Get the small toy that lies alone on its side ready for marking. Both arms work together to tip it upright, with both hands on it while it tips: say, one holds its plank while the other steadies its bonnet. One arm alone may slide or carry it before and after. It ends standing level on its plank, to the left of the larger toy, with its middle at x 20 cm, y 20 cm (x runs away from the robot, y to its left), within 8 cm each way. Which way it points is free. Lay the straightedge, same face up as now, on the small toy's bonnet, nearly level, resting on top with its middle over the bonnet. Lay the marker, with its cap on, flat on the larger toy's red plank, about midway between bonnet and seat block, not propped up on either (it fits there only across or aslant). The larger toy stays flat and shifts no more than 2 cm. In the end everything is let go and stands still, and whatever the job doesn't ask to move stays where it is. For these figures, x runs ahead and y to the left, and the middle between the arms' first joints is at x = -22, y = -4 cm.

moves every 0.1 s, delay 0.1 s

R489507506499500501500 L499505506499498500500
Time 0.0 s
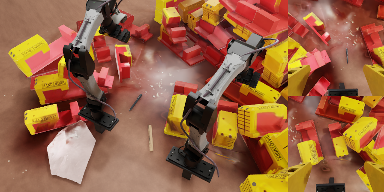C547 R598675433526587541586498449094 L468676512527587542585499448094

R477513512 L498510511499496500500
R461521519499500502493 L497518520498494500495
R452523521499503503493 L494524525496491501495
R448526523499506503491 L493529530495489501494
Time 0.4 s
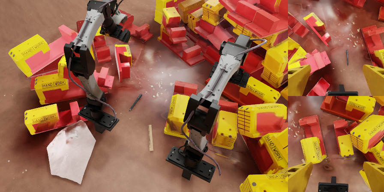C547 R585683440520590539590499457088 L468680517525587542587498451090

R449528524499508503494 L492531533495488501500
R450529524499510503493 L491532534495487501494
R451529525499511503495 L490533534495487501495
R450531528498511504492 L490533534495486501494
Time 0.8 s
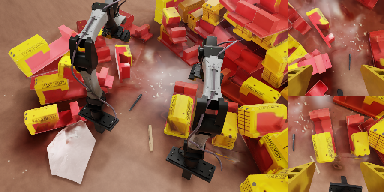C547 R565693449516592537591501459078 L467690529520589541593497462083

R450533528498510504494 L490533534494486501500
R449533528498509504493 L490533534494486501494
R449533528498509503495 L490532535495486501500
R448533528498508503492 L490528537497486501494
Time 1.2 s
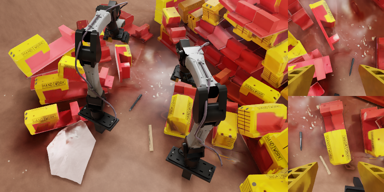C547 R546706459512594532591503458069 L465703539514593535597495475075

R447531530499507503494 L490524538498486501500
R446527532500507504492 L491520541499486501494
R445523536502506505495 L491520542500486501500
R443521538502506505493 L491521542500486501494
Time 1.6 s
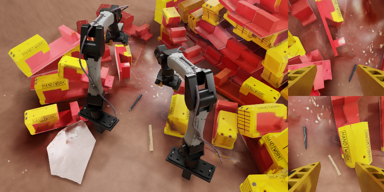C547 R527720468510596526590502456059 L463714551508595531599496488068

R441521537502505505495 L490522541499486501500
R439523537501505506492 L490522542499486501494
R438524536501504507494 L490523542500486501500
R440528536500504507493 L490526538499486501495
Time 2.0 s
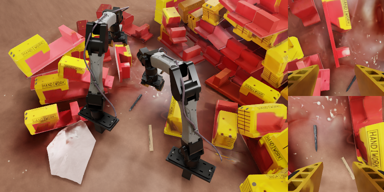C547 R509731478508597523590503456049 L461724563503596528600496502061

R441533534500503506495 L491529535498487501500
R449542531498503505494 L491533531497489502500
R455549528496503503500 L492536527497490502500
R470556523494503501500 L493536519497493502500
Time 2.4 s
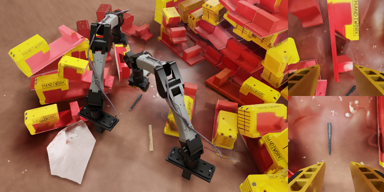C547 R493746488505598519589504455042 L460736572499597524599498513058

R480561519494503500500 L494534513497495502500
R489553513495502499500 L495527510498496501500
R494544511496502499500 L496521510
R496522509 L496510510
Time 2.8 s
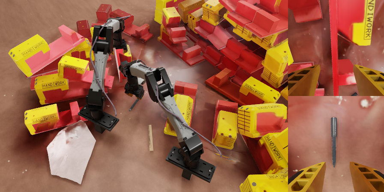C547 R489765491508599511589498454042 L459747573497598518599500516058

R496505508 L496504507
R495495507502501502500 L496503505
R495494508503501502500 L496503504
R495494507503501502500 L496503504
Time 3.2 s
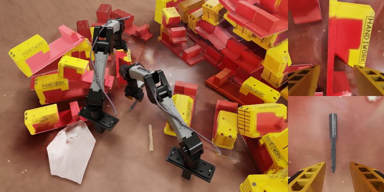C547 R489770492509599509589496454042 L459748574498598519599499517058

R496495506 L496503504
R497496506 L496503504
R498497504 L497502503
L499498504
